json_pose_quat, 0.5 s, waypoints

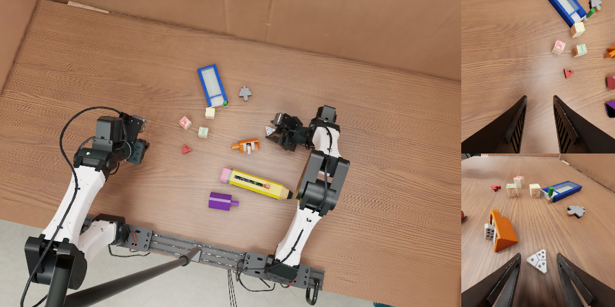R 436 -156 22, 13 84 -52, 99 -13 3, 54. L 276 234 132, 45 -15 -88, -16 -98 8, 37. Camera 55 -100 1172, 23 5 -97, 21 -98 0
{"right": {"position": [0.436, -0.156, 0.022], "rotation": [0.312, -0.650, -0.582, -0.376], "gripper": 0.054}, "left": {"position": [0.276, 0.234, 0.132], "rotation": [0.059, 0.967, -0.067, 0.237], "gripper": 0.037}}

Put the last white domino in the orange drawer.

{"right": {"position": [0.435, -0.153, 0.016], "rotation": [0.317, -0.664, -0.572, -0.364]}, "left": {"gripper": 0.038}}
